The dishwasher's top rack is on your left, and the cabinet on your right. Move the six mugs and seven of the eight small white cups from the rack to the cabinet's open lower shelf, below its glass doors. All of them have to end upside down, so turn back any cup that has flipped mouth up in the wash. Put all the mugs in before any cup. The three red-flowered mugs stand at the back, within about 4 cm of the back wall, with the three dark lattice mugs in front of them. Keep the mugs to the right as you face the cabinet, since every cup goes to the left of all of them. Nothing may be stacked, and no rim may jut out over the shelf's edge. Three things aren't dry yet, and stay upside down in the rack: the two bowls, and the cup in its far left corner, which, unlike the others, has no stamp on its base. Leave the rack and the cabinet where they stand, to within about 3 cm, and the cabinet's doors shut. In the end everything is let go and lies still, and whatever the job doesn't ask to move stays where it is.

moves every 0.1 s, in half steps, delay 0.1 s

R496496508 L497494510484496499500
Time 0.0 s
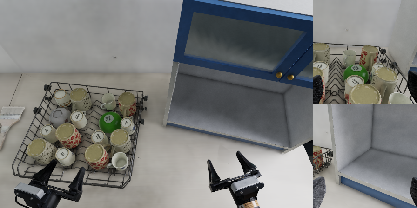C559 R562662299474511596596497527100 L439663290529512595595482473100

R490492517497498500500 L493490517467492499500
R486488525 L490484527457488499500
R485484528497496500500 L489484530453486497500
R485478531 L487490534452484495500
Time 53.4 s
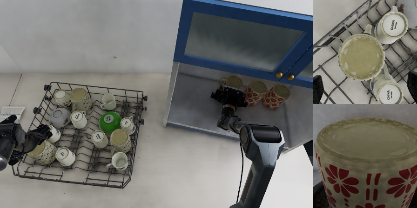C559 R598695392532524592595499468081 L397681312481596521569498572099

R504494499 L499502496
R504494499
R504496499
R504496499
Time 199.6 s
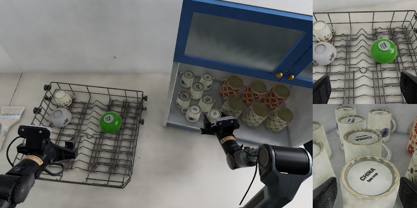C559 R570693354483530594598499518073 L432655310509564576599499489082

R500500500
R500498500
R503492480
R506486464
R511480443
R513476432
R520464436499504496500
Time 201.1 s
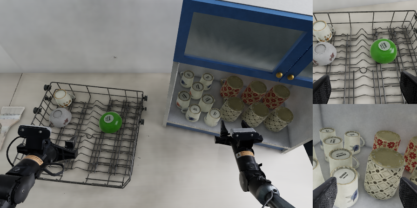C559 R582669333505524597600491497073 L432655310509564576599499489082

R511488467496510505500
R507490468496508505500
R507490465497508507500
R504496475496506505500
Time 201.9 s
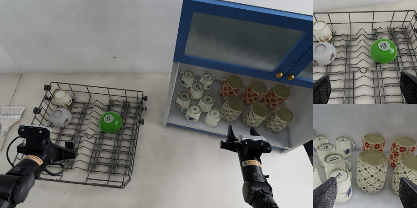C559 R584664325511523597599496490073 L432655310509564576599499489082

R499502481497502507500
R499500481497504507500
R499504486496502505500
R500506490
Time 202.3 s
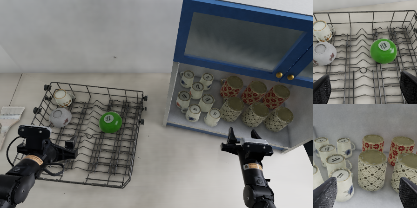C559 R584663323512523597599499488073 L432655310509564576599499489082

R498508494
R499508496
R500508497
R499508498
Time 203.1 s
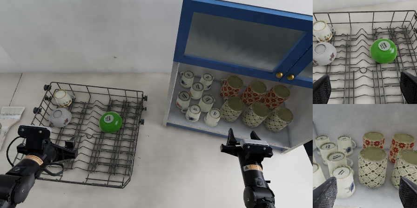C559 R583664322511524596599499489073 L432655310509564576599499489082

hold
hold
hold
hold
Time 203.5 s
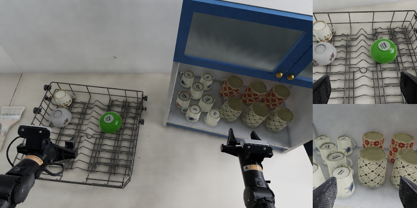C559 R584664322511524596599499489073 L432655310509564576599499489082

hold
hold
hold
hold
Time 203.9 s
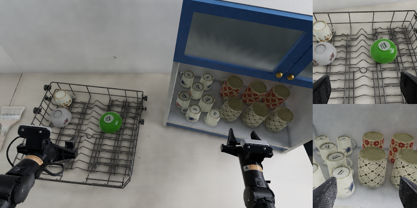C559 R584664322511524596599499489073 L432655310509564576599499489082

hold
hold
hold
hold
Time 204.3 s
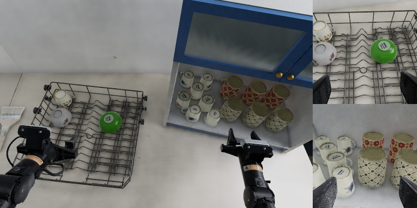C559 R584664322511524596599499489073 L432655310509564576599499489082

done
